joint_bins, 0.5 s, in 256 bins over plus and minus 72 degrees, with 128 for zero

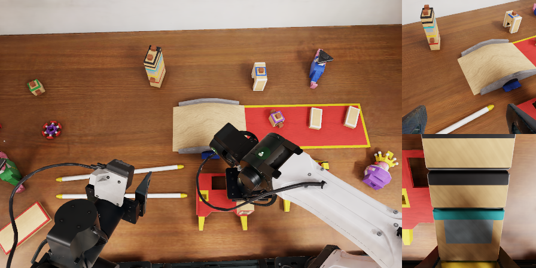R joints 43 86 62 -66 0 43, 183 -79 119, -2 0 -100, -1 -100 0, 31. L joints -23 19 25 -31 0 0, 214 164 211, 83 -34 -44, -38 -93 0, 65. Camera 66 30 793, 36 -1 -93, -3 -100 0

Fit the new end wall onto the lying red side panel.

128 128 124 133 129 129 0 128 128 128 128 128 128 182
